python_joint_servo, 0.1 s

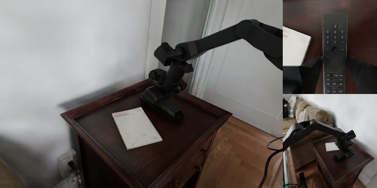R joints -6 144 111 -39 -2 -5, 546 -48 43, 32 0 -95, -1 -100 0, 43. Camera 173 455 442, 59 -62 -51, -69 -72 7
arm.servo_j([-0.098, 2.520, 1.946, -0.677, -0.031, -0.083])
arm.gripper.move(0.043)

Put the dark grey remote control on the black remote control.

arm.servo_j([-0.098, 2.524, 1.940, -0.667, -0.031, -0.085])
arm.gripper.move(0.064)
